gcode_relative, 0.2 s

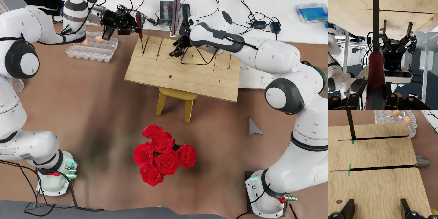R 619 -3 257, 11 64 -76, 98 -17 0, 71. L 604 164 402, -15 -97 -16, 99 -14 -8, 30. Camera -206 -18 1196, 44 3 -90, 9 -100 2

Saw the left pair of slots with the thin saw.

T1 G91 G1 X0.0 Y0.0 Z0.0 A0.0 B0.0 C0.0 S70.3
T2 G91 G1 X1.8 Y-0.8 Z-15.2 A0.2 B1.3 C-0.2 S0.2
